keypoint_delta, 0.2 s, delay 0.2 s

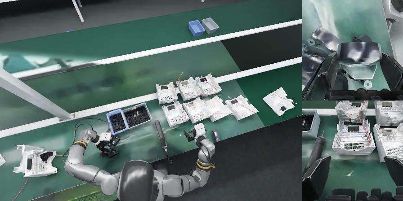R 257 858 216, -29 61 73, 94 4 34, 82. L -245 951 119, 55 79 -28, 2 -35 -94, 58. Camera 1031, 2 91 42, 100 -2 0

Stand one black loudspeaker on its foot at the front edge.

L501470500499512536501485460
